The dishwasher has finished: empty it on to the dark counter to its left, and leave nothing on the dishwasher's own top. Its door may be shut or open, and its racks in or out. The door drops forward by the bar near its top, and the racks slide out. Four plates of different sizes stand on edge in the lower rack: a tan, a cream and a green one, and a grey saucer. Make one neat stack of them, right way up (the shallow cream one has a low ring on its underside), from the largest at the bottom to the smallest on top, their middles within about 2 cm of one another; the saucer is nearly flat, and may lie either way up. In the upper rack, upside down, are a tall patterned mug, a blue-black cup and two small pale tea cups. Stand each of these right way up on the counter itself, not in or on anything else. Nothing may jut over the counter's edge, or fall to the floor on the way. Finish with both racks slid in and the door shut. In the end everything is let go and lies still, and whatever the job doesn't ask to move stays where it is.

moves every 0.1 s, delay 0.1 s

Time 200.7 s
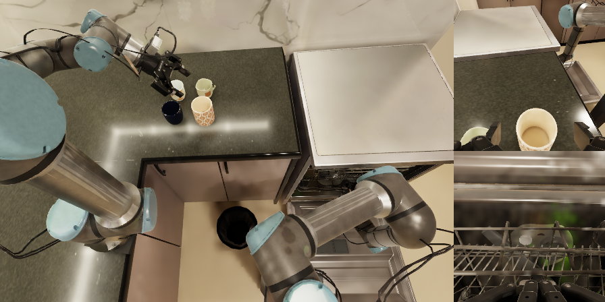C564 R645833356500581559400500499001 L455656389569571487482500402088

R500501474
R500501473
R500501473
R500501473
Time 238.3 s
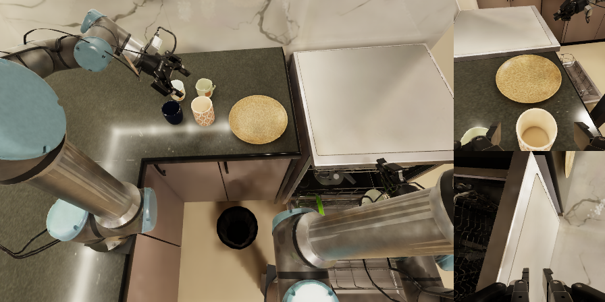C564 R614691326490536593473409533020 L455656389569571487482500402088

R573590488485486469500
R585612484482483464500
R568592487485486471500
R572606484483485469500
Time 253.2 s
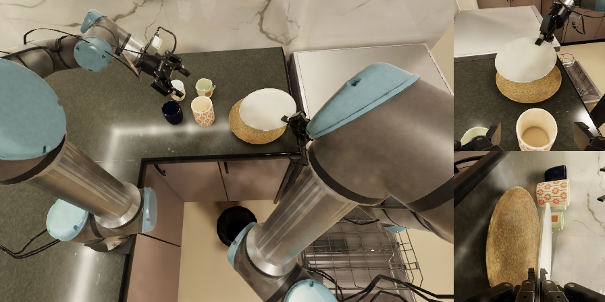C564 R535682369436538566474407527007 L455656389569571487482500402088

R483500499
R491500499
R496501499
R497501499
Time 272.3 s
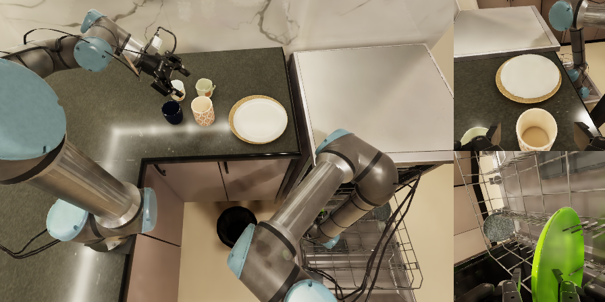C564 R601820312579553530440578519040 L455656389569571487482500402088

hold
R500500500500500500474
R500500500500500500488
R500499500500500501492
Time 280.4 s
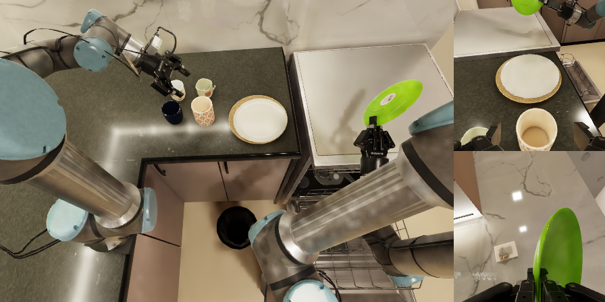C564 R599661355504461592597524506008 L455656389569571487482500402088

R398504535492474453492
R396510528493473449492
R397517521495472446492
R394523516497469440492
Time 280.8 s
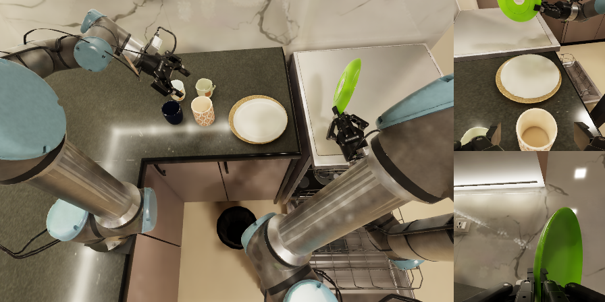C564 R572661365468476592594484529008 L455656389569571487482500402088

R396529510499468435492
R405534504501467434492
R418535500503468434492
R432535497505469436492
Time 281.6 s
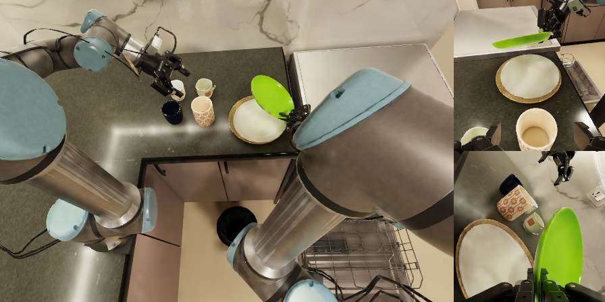C564 R532676368432536564513421560008 L455656389569571487482500402088

R487513499508480457492
R493509500507483463492
R496505501506486469492
R498502502505489475493
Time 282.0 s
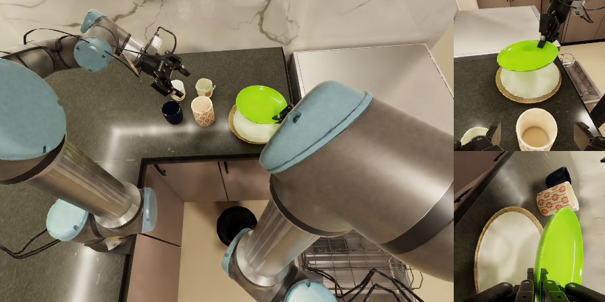C564 R528680368440559554469421553008 L455656389569571487482500402088

R499501502504492482492
R500500501502494489492
R500500501501497494492
R500499501501498497492
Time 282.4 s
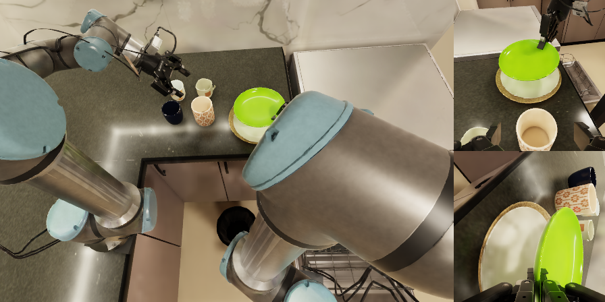C564 R528680368446566552455425549008 L455656389569571487482500402088

hold
hold
hold
hold
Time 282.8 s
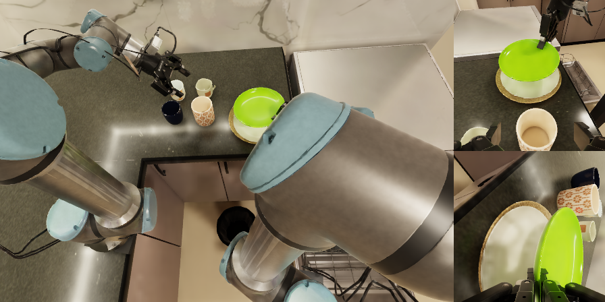C564 R528680368446567552454425548008 L455656389569571487482500402088

hold
R499505500499500499493
R499509500
R500512500498501499493
R500512499
R500513499
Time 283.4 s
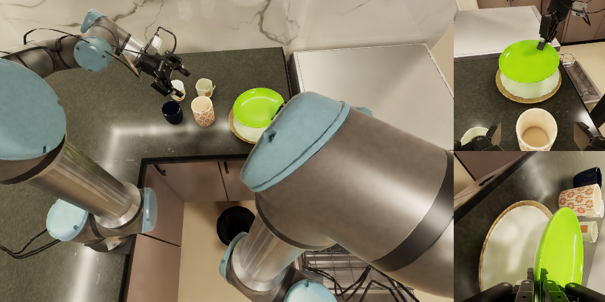C564 R528682369447568551453426548008 L455656389569571487482500402088

R499513499498500499493
R499513499
R499513499
R500512499
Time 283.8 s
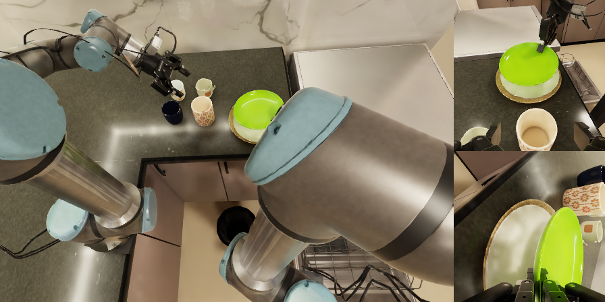C564 R528684368447568551452427549008 L455656389569571487482500402088

R500511499
R500510499
R499509499499501500493
R499509499
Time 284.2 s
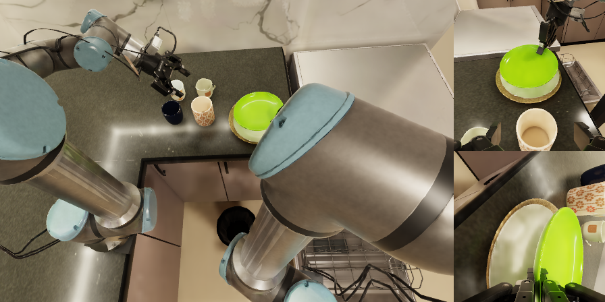C564 R528686369448569550452427549008 L455656389569571487482500402088

R499508499
R499508499
R500507499
R500507499
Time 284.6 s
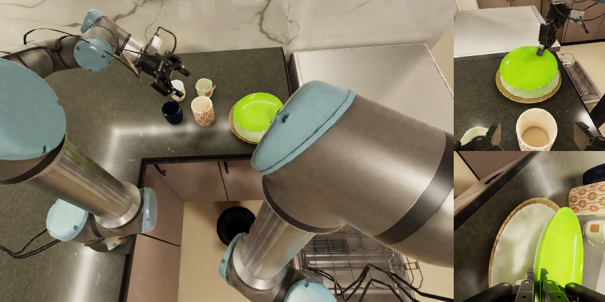C564 R528688369448569550452428550008 L455656389569571487482500402088

R500507499498500500493
R500507498
R499506499
R500506499
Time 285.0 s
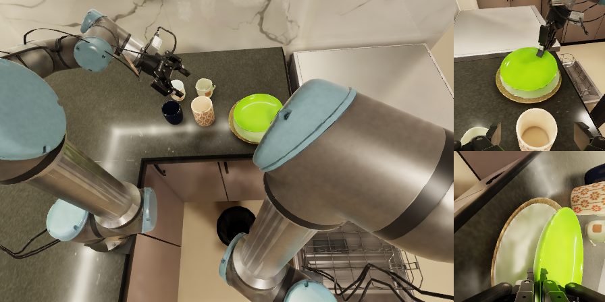C564 R528689368448569550452428550008 L455656389569571487482500402088

R500506499
R500506499
R500506499
R500506499
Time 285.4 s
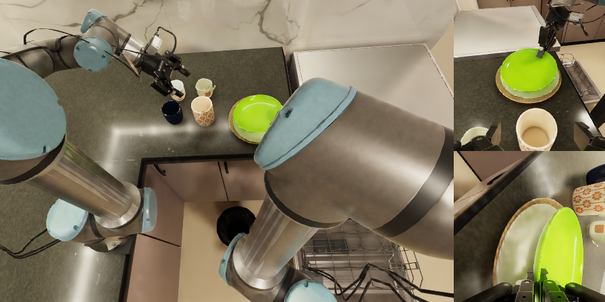C564 R528690368448570549452428551008 L455656389569571487482500402088

R500505499
R499504499
R499503499
R499503499
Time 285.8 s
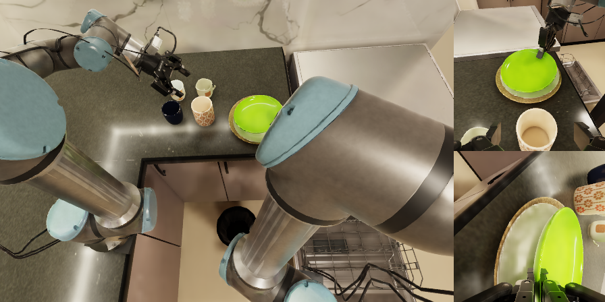C564 R528690369448570549452428551008 L455656389569571487482500402088

R499502499
hold
hold
hold
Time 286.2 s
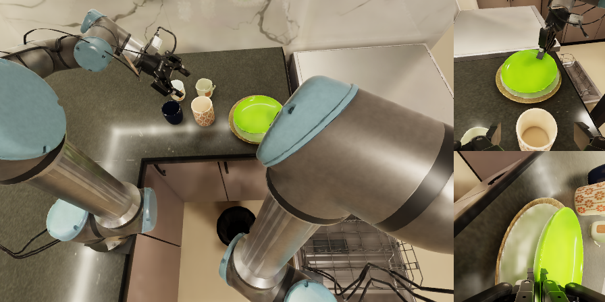C564 R528691368448570549452429551008 L455656389569571487482500402088

R501500500500500500515
R501500500500500499515
R501500500500500499515
R501500500500500499515
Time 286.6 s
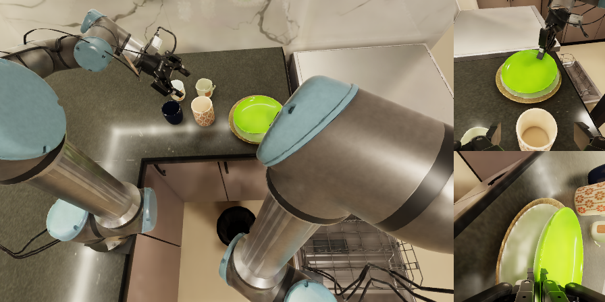C564 R528691368448570549452429551013 L455656389569571487482500402088

R500499500500500500505
hold
hold
hold
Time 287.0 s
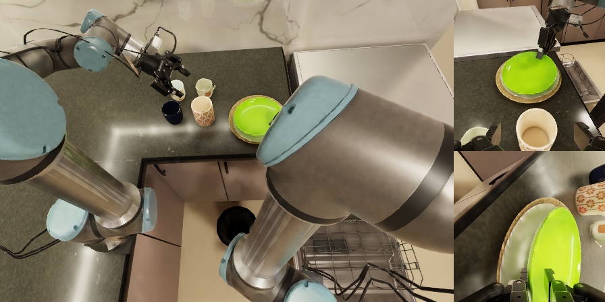C564 R528691368448570549452429551023 L455656389569571487482500402088

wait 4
R504500498
R507500495
R511499491
R513498488
R513497487
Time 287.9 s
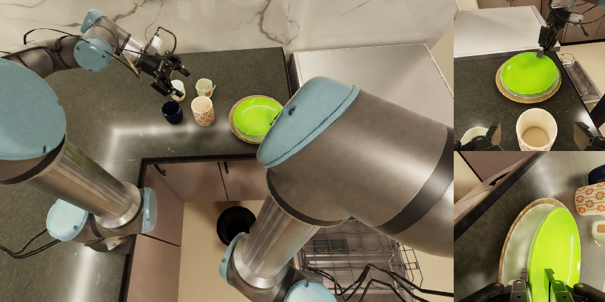C564 R529691367448570549452429551023 L455656389569571487482500402088

R513500488
R512502488
R510504490
R509505491
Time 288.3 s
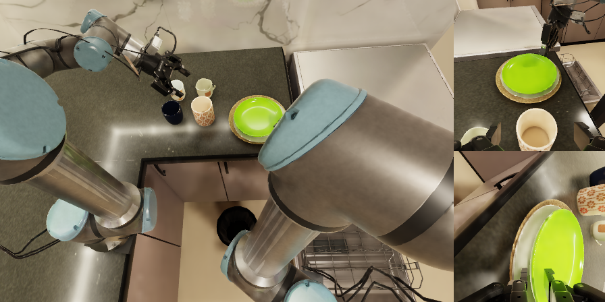C564 R533691364448570549452429551023 L455656389569571487482500402088

R508505492
R508504492
R508503493
R508502493
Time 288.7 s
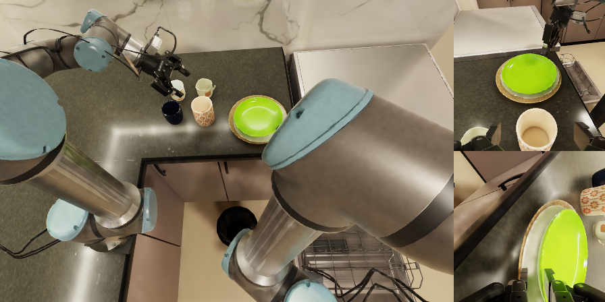C564 R534691362448570549452429551023 L455656389569571487482500402088

R508496493
R509491492
R509486491
R508487492
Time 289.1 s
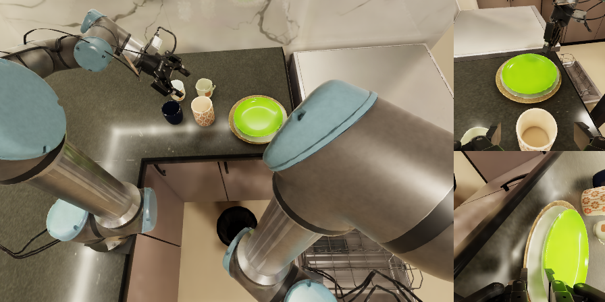C564 R536691361448570549452429551023 L455656389569571487482500402088

R506490494
R504494496
R502497497
R501499498
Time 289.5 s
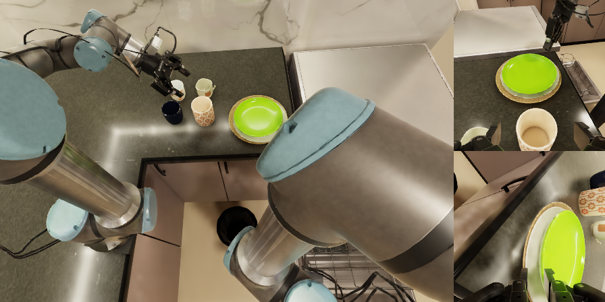C564 R538688359448570549452429551023 L455656389569571487482500402088

hold
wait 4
R513502500500501499500
R547507496498503497500
R595513487495506494500
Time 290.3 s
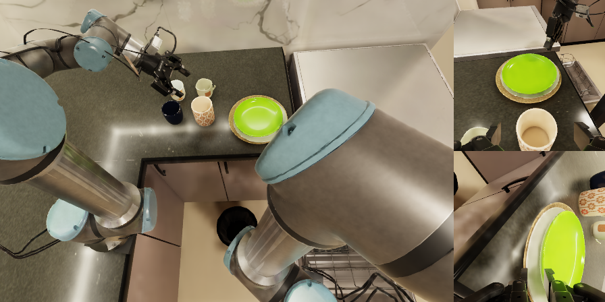C564 R539688359449570549452429551023 L455656389569571487482500402088

R644519470492508492500
R625517471493507493500
R648518450491508493500
R609513458493506495500
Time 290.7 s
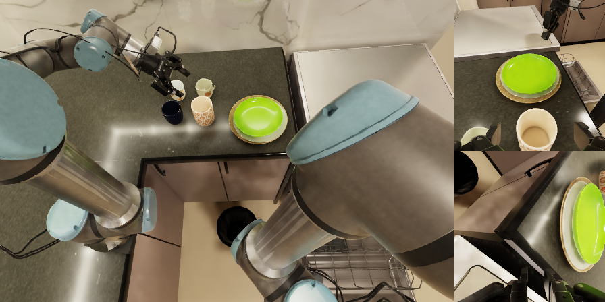C564 R566691353455575548451434557023 L455656389569571487482500402088

R626513436492506496500
R593509448494504498500
R604508430493504499500
R599507423494504500500
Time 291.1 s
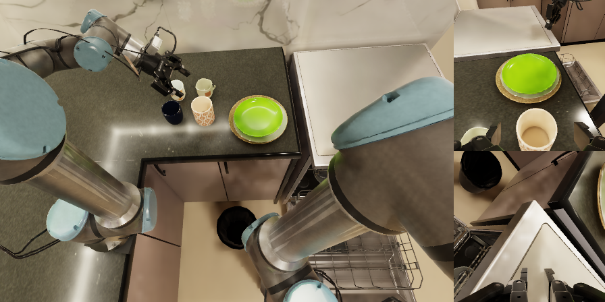C564 R596695338461580545452440564023 L455656389569571487482500402088

R585505428495504500500
R561503445496503500500
R537502464
R519501481
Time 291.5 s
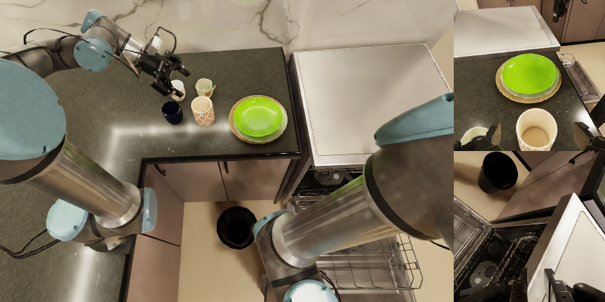C564 R614696323462582543454443568023 L455656389569571487482500402088

R510501491
R505501496
R502501499
hold
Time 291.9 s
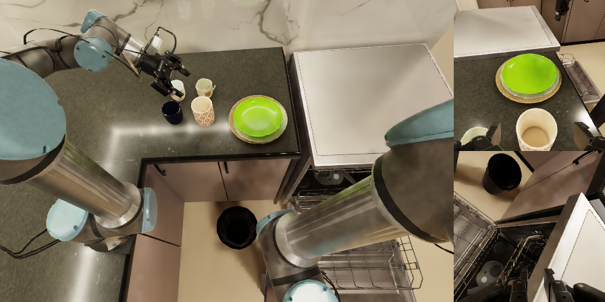C564 R617696320462582543454444569023 L455656389569571487482500402088

hold
R498500501
R498500501
hold
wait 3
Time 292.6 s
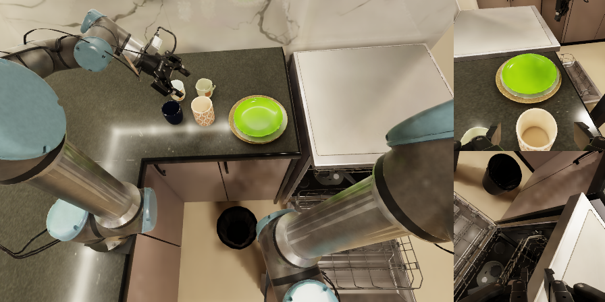C564 R617696320462582542454444569023 L455656389569571487482500402088

hold
R504501501500499500500
R514506502501498498500
R529516503501495496500
R547530504502492493500
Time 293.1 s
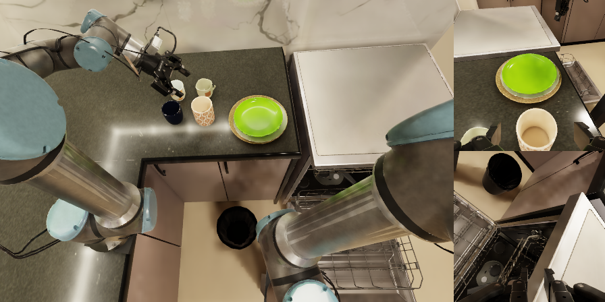C564 R618696320462582543454444568023 L455656389569571487482500402088

R565545505502489490500
R581561506503486488500
R593578506503483485500
R601595506503481484500
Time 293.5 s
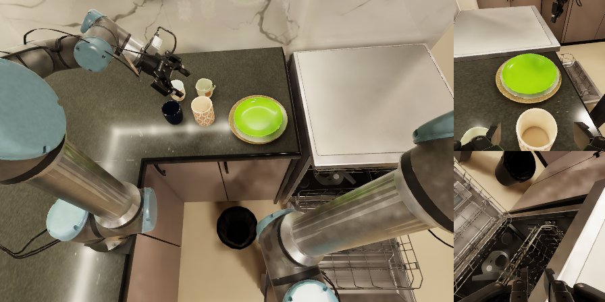C564 R632706321465584541444446563023 L455656389569571487482500402088

R580578503502485487500
R581591502502483486500
R581605500502482485500
R564587499502485488500
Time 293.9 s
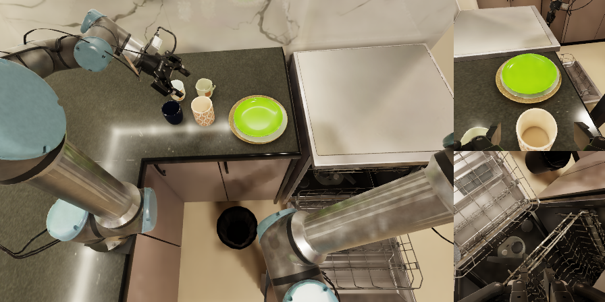C564 R653726322470588538429453553023 L455656389569571487482500402088

R566604497501483486500
R565618494501481485500
R550597494501485488500
R549612491501483487500
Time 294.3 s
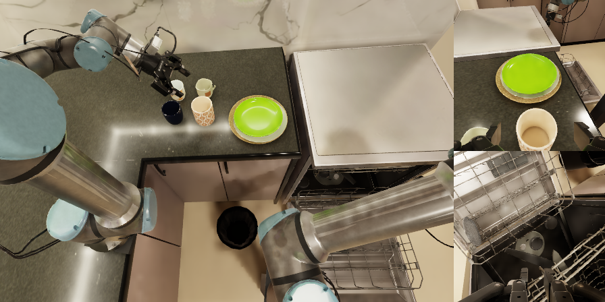C564 R670750322475590535418461541023 L455656389569571487482500402088

R544623489500482487500
R534600490500485489500
R530610488499484488500
R524614486499483488500
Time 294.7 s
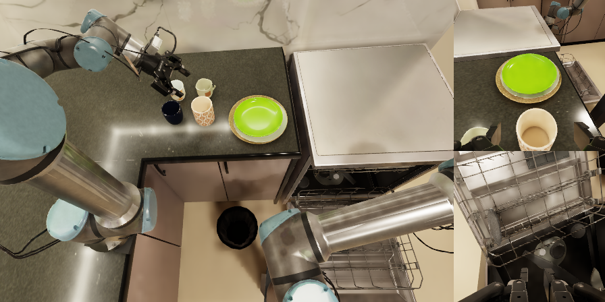C564 R680776320480593532409471529023 L455656389569571487482500402088

R518620483499483488500
R512619482499483488500
R506608482499484489500
R502591484499487491500
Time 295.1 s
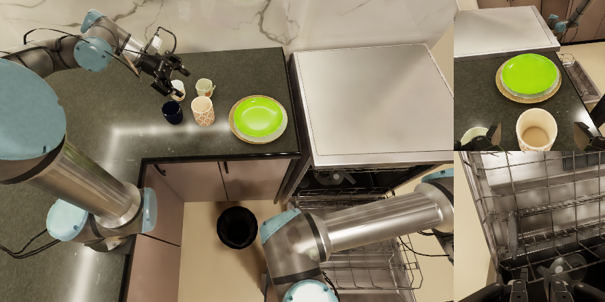C564 R685803317486595529403480516023 L455656389569571487482500402088

R499567487499490494500
R498544491499494496500
R498526494499497498500
R499515496
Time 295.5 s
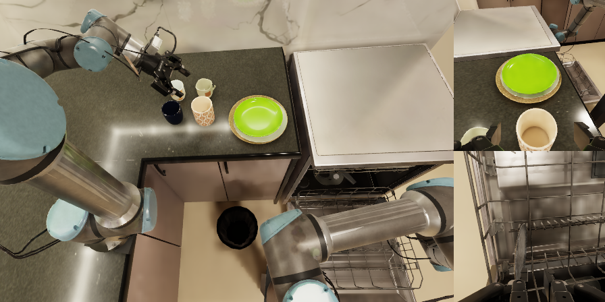C564 R686820314489596527401486507023 L455656389569571487482500402088

R499508497
R499505497
R499504498
R500503498
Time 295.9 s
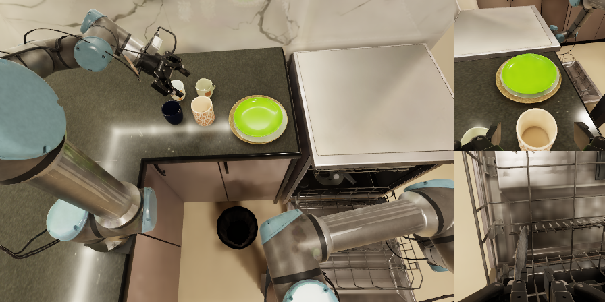C564 R685823313489596527401487507023 L455656389569571487482500402088

R500502498
hold
hold
hold
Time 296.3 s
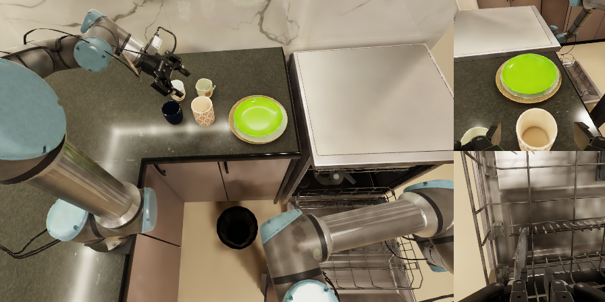C564 R685823313489596527401487507023 L455656389569571487482500402088

hold
hold
R500500501500500500540
R500500501500500500540
R500502501500500500540
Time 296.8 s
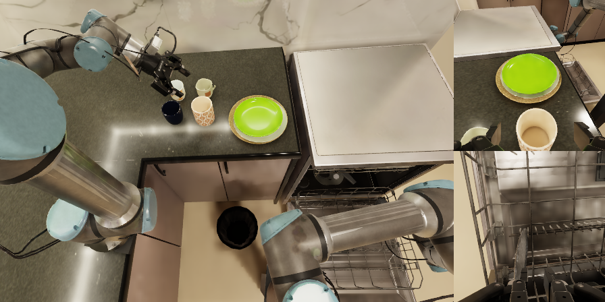C564 R685824313489596527401487507023 L455656389569571487482500402088

R500504502500500499540
R499506502500500499540
R499508502500500499530
R499509503500500499518
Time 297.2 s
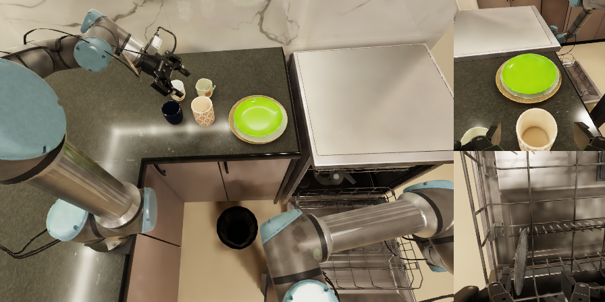C564 R685824313489596527401487507063 L455656389569571487482500402088

R499509503500500499517
R499509503500501499505
R499509503
R499510503
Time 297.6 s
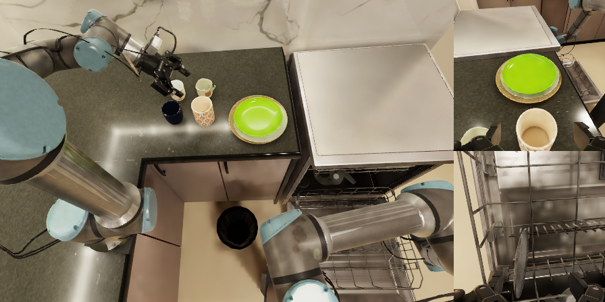C564 R685826313490596527401488507081 L455656389569571487482500402088

R498511503
R498511504
R498511504500500499500
R499511504
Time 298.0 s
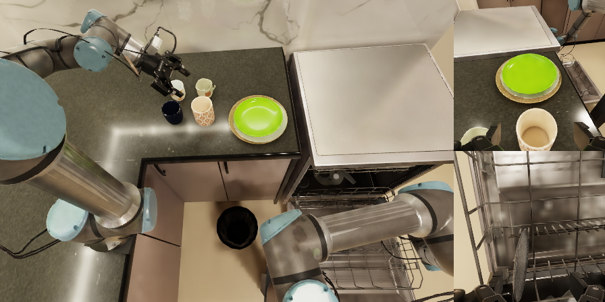C564 R685829314491596527401488508081 L455656389569571487482500402088

R499510503
R499509503
R499508503
R499507503
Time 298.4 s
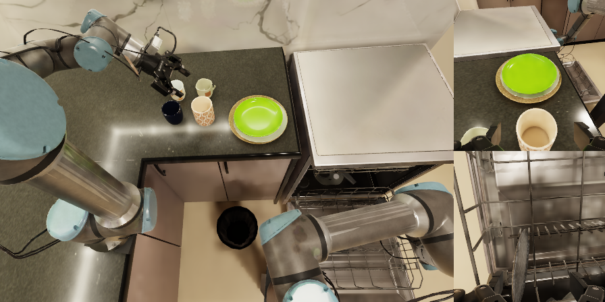C564 R685831315491596527401489508081 L455656389569571487482500402088

R499507502
R499506502
R499506502
R499505502
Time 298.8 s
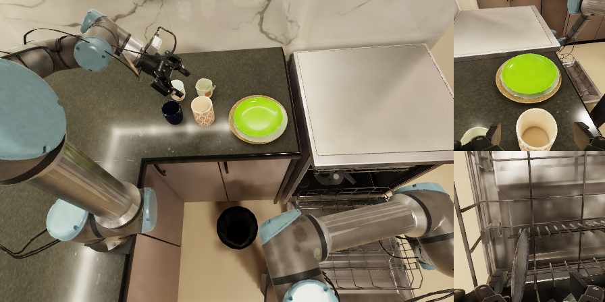C564 R685832315491596527401489508081 L455656389569571487482500402088

R499505502
R499505502
R499505502
R499505502
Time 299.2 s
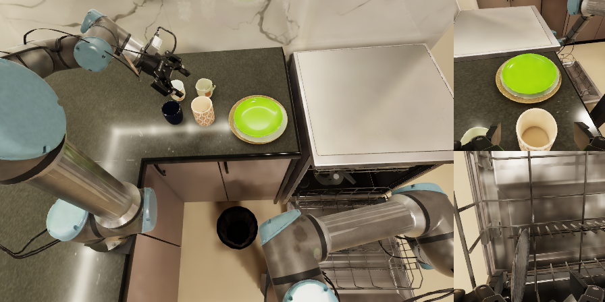C564 R685834315491596527401489508081 L455656389569571487482500402088

R499505502
R499505502
R499505501
R499505501
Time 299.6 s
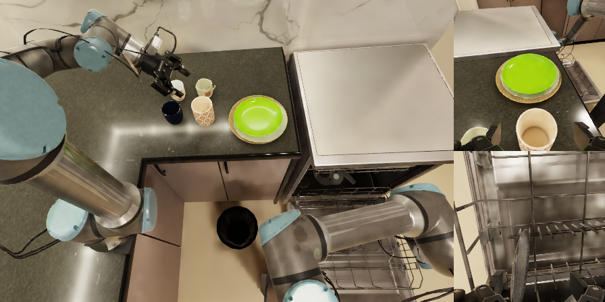C564 R685835316491596527401489508081 L455656389569571487482500402088

R499504501
R499503501
R499502501
hold
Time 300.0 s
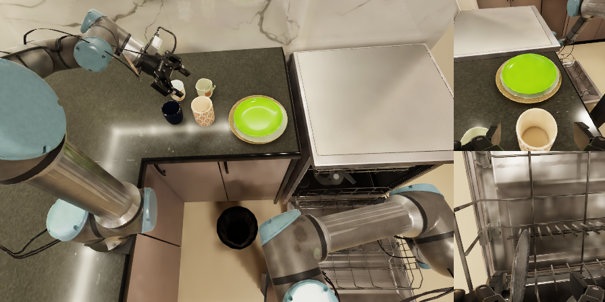C564 R684835316491596527401489508081 L455656389569571487482500402088

hold
R499500501500500499460
R500500501500500499460
R500500500500500499460
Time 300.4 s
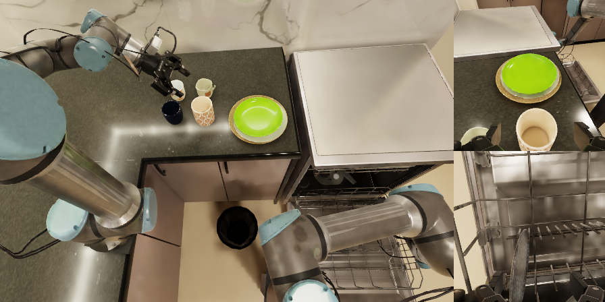C564 R684836316492596527401489508081 L455656389569571487482500402088

hold
R500500500500500500460
R499500500500500500460
R499500500500500501460
